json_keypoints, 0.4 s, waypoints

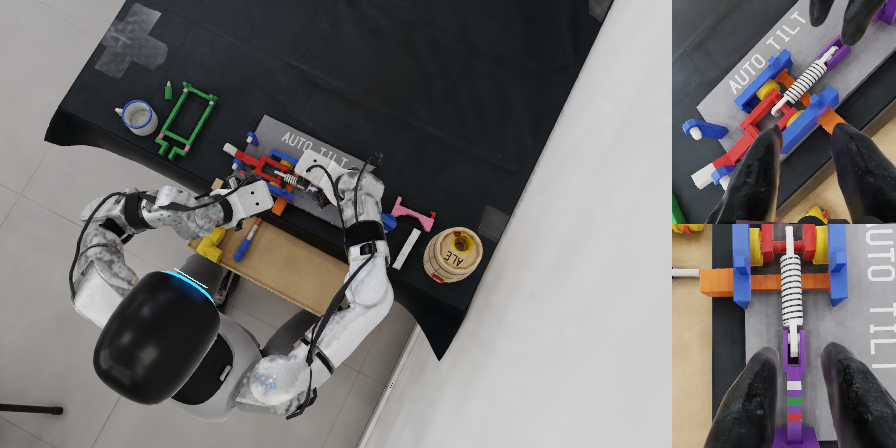R 338 -13 65, -2 49 -87, 100 3 -1, 25. L 272 67 104, 66 -26 -70, -59 -76 -28, 29. Camera 101 -177 1220, 16 9 -98, 49 -87 0
{"right": {"points": [340.5, -72.3, 169.7, 315.4, -13.8, 65.5, 360.1, -12.6, 65.0]}, "left": {"points": [193.0, 98.8, 188.0, 257.7, 48.7, 96.9, 287.1, 86.0, 110.6]}}

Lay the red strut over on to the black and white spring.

{"right": {"points": [284.6, -160.0, 179.8, 289.2, -88.4, 81.1, 331.6, -104.1, 82.0]}, "left": {"points": [256.8, 188.6, 215.9, 275.7, 123.0, 114.1, 320.4, 144.1, 121.1]}}
